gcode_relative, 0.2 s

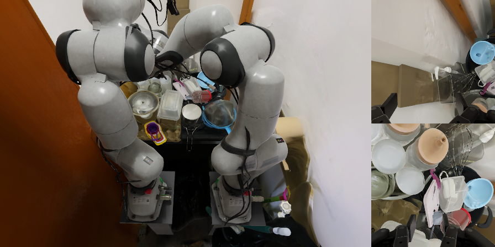R 538 118 282, 35 -31 -88, 33 -84 43, 44. L 688 65 574, 53 -29 -80, -84 -8 -53, 89. Camera -309 -5 959, 60 3 -80, 2 -100 -2

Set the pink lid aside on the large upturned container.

T1 G91 G1 X9.1 Y-8.0 Z-23.7 A0.0 B0.0 C-1.1 S43.6
T2 G91 G1 X0.0 Y0.0 Z0.0 A0.0 B0.0 C0.0 S89.6
